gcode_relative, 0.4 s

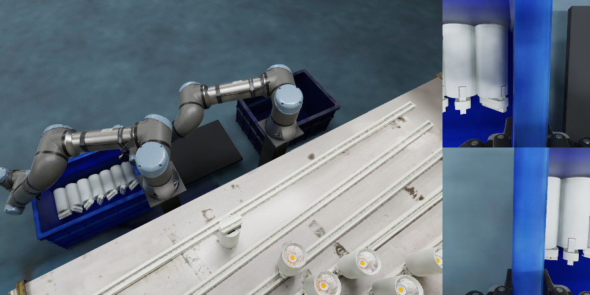R -472 -969 283, 0 0 -100, 2 100 0, 31. L -453 -393 277, 1 0 -100, 2 100 0, 31. Camera 570 -327 1803, -47 25 -85, 48 88 0

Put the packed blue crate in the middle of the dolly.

T1 G91 G1 X0.8 Y4.7 Z4.5 A-0.1 B0.0 C0.0 S25.4
T2 G91 G1 X-1.2 Y-8.2 Z-4.2 A0.0 B0.0 C0.0 S34.5
